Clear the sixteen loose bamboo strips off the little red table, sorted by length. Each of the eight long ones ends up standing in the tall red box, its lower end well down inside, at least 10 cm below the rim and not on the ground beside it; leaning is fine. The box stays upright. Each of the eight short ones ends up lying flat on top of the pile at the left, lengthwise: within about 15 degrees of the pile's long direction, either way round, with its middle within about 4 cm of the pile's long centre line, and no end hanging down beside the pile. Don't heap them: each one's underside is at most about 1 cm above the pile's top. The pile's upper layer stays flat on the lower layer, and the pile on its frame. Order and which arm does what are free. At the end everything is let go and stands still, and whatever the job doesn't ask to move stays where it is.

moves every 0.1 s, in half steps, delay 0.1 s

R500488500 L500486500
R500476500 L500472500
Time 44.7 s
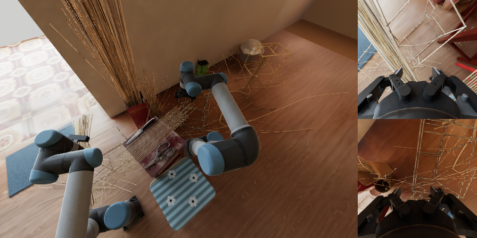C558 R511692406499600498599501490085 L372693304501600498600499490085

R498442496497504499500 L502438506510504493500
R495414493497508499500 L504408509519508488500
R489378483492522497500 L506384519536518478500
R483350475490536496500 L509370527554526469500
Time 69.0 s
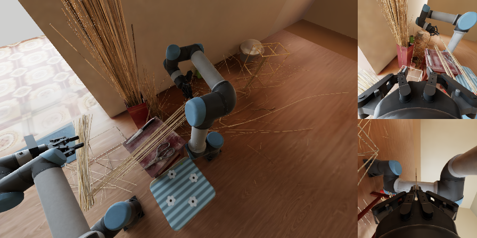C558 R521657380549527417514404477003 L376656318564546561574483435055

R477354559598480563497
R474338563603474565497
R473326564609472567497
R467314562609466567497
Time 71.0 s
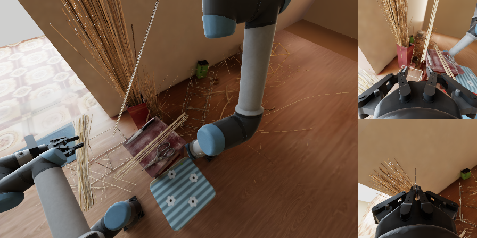C558 R485533403447538576578556526003 L376656318565546561574483435055

R383310419604422493498
R395346405599426487498
R407380398594432482498
R426430407580442479498
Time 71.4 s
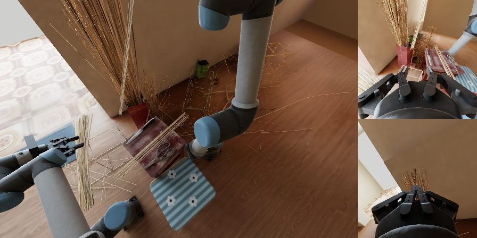C558 R471509394424510565563534569003 L376656318565546561574483435055

R443470418569452478498
R459504448549466482498
R468526476531478485498
R468554511515486489498
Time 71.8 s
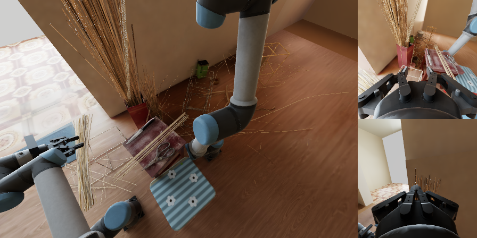C558 R463503384412500548548505587003 L376656318565546561574483435055

R466576538502490490498
R462600559496492491498 L508502492498500501500
R459618572490492491498 L517504484496500500500
R457634577488492492498 L539510464494502500500
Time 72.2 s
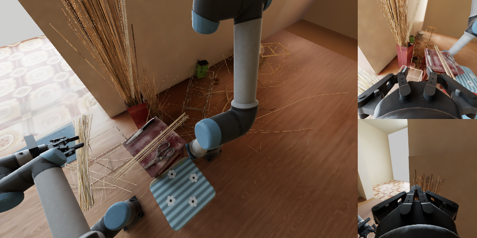C558 R459511387410502544544500590003 L376656318564546561574483435055

R455648580488492492498 L559516445489504500500
R457660579488492492498 L577522426487506501500
R458668576489492494498 L591528412485506500500
R462674570489494494498 L600530403483506501500
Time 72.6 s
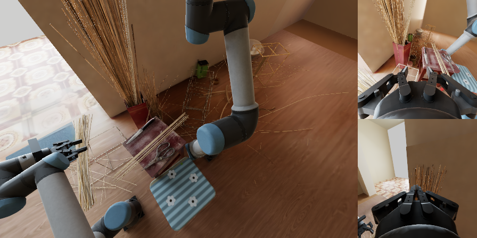C558 R454528396409507541541503591003 L382657312565548559573481435055

R465678567490494496498 L605532399483506501500
R467684562490494496498 L606532397483506501500
R470688558490494496498 L606532397483508501500
R472696553490494498498 L606532397483508501500
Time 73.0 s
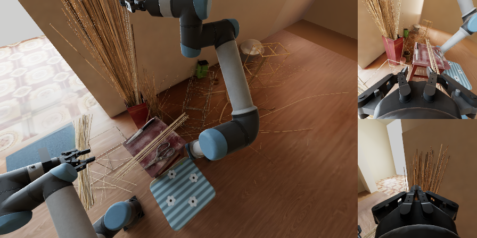C558 R450546404408510538539506592003 L393660302566552554572478434055

R475702550490496498498 L606534397483508501500
R481692543493496499498 L602532398483506501500
R485680537493498499498 L600532402483506501500
R489646526 L582526417485506500500
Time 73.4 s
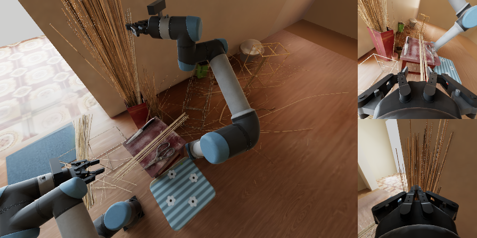C558 R446571410407513536537509593003 L408663288568556548570473433055

R493616520 L565522433489504500500
R497576512 L542516456492502501500
R499548507 L526510474
R500528504 L513508486
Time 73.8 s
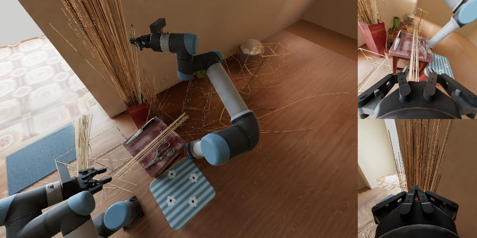C558 R445586413407513535536510593003 L416666280568558544568470434055

R500516504 L506504493
R501510502 L503504497
R501506502
R501506502
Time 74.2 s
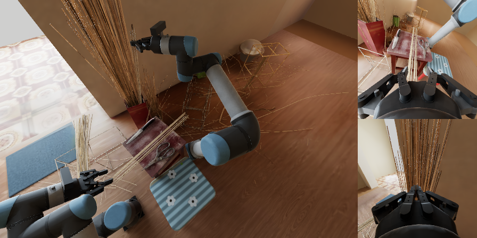C558 R445588413407513535536510593003 L417666278568559544569469434055

hold
hold
hold
hold
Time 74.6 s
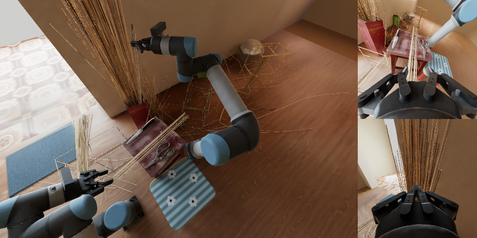C558 R445589413407514535536511593003 L418667278568559543569469434055

hold
hold
R501498502500498500517 L501508508
R502498506500498500517 L503518516
R505496511500502500536 L509548531
